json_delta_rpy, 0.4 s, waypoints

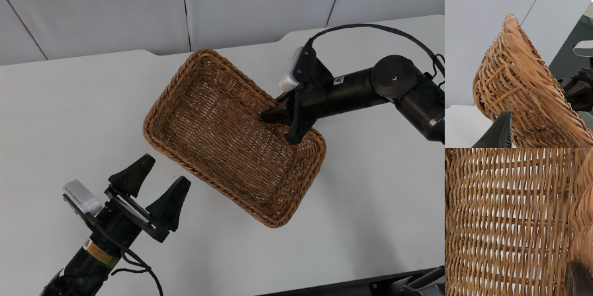R 339 -79 298, 24 71 -66, 83 -50 -24, 11. L 239 118 342, 69 -71 15, -65 -52 55, 99. Camera 17 61 917, 40 -7 -92, -17 -99 0

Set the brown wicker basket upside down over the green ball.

{"right": {"position": {"x": 0.0, "y": 0.0, "z": 9.7}, "rotation": {"roll": 0.9, "pitch": -0.9, "yaw": -0.4}, "grip": 0.00}, "left": {"position": {"x": -3.4, "y": -3.6, "z": -2.0}, "rotation": {"roll": -0.9, "pitch": 0.5, "yaw": -1.5}}}
